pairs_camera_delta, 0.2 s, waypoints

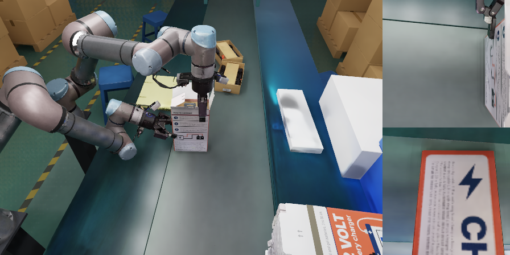R -71 14 1182, 90 33 27, 5 -71 70, 69. L 42 -52 961, 2 75 66, 3 -66 75, 87. Camera 961, 0 -70 -71

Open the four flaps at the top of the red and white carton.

R: position x=+0 y=+0 z=+0 grip=-40 | L: position x=-9 y=-14 z=+5 rotation rx=+2.6 ry=-2.8 rz=+2.8 grip=+1
